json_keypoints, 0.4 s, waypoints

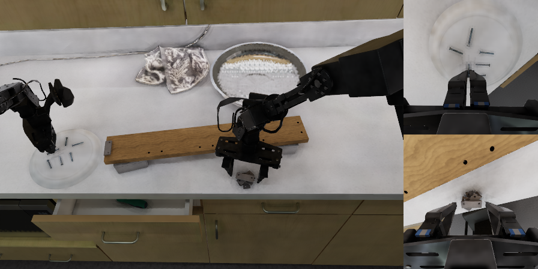R 378 -138 31, -1 0 -100, -40 -91 0, 65. L 541 379 37, -3 0 -100, -91 -42 2, 3. Camera -6 -18 715, 61 -3 -79, -13 -99 -6
{"right": {"points": [379.5, -138.7, 151.0, 395.6, -99.5, 30.9, 361.2, -177.4, 31.1]}, "left": {"points": [544.6, 378.2, 156.9, 530.8, 373.8, 37.2, 551.5, 383.3, 36.6]}}

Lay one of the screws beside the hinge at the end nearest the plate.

{"right": {"points": [379.5, -138.6, 151.0, 395.5, -99.3, 30.9, 361.2, -177.3, 31.1]}, "left": {"points": [536.1, 330.9, 226.1, 527.0, 327.3, 106.0, 545.3, 335.2, 106.1]}}
